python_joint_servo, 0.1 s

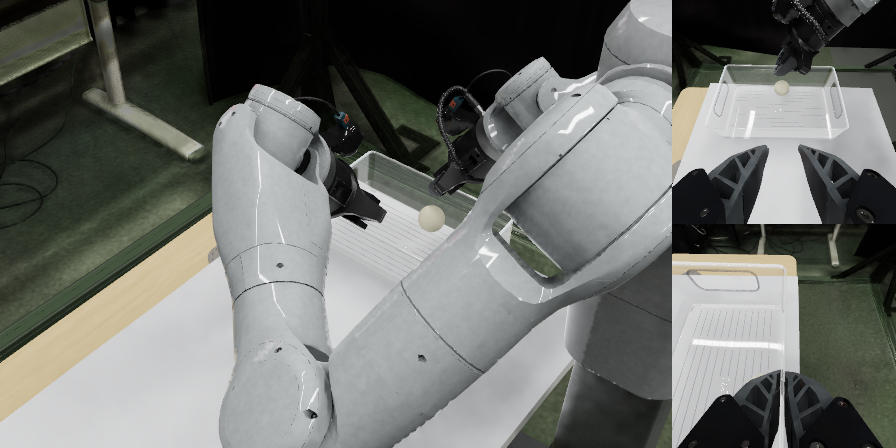R joints -99 -47 63 -124 75 38 -57, 362 -191 82, 57 1 -82, 0 -100 -1, 3. L joints 60 -47 -48 -111 -4 42 -67, 348 21 189, 1 -63 -78, -100 -2 0, 29. Camera -180 710 931, 48 -58 -66, -77 -63 0
right.servo_j([-1.735, -0.814, 1.101, -2.161, 1.315, 0.667, -0.987])
right.gripper.move(0.003)
left.servo_j([1.043, -0.813, -0.839, -1.935, -0.077, 0.737, -1.174])
left.gripper.move(0.029)

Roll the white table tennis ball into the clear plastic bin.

right.servo_j([-1.722, -0.839, 1.080, -2.160, 1.307, 0.670, -1.008])
right.gripper.move(0.000)
left.gripper.move(0.030)
